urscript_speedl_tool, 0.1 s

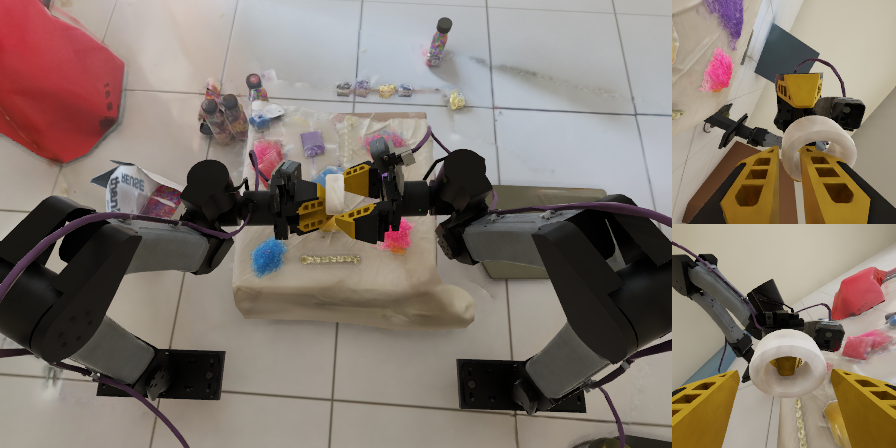R 8 573 226, -100 2 -2, -1 51 86, 87. L -16 586 222, 100 6 5, 2 -87 49, 16. Camera 962, 0 95 31, 100 0 0

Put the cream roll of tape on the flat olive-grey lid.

speedl(in_tool([0.006, 0.000, 0.001, 0.00, 0.00, 0.00]), a=5) # right
rq_move(19) # right
speedl(in_tool([-0.004, -0.002, 0.004, 0.00, 0.00, 0.00]), a=5) # left
rq_move(255) # left
